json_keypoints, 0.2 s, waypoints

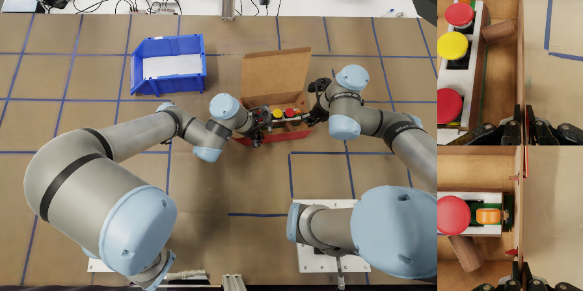R 402 -314 93, -1 0 -100, 14 -99 0, 6. L 349 -118 91, 3 -50 -87, -99 -14 5, 8. Camera 28 52 959, 31 -1 -95, 0 -100 1
{"right": {"points": [402.3, -314.5, 213.3, 399.7, -301.5, 93.4, 403.4, -327.2, 93.3]}, "left": {"points": [345.7, -57.9, 195.2, 335.2, -119.8, 91.9, 363.2, -115.7, 90.5]}}

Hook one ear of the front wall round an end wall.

{"right": {"points": [402.8, -314.8, 213.4, 400.7, -304.6, 93.4, 403.3, -324.5, 93.4]}, "left": {"points": [345.6, -53.6, 201.9, 331.2, -116.2, 98.9, 367.1, -111.0, 97.2]}}
